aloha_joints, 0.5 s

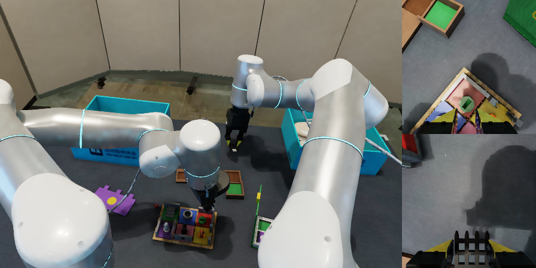R joints -127 27 -19 60 -34 21 89, 910 -109 78, -19 10 -98, 20 -97 -14, 37. L joints 96 50 10 125 101 19 -112, 552 -1 111, 17 -9 -98, -82 -57 -9, 21. Camera 15 -3 911, 75 3 -66, 7 -100 4
[1.672, 0.877, 0.170, 2.180, 1.762, 0.332, -1.953, 0.24, -2.215, 0.477, -0.340, 1.045, -0.601, 0.361, 1.561, 0.43]

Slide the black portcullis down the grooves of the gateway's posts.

[1.699, 1.019, 0.074, 2.223, 1.960, 0.532, -1.374, 0.24, -2.223, 0.576, -0.256, 1.140, -0.410, 0.074, 2.031, 0.30]
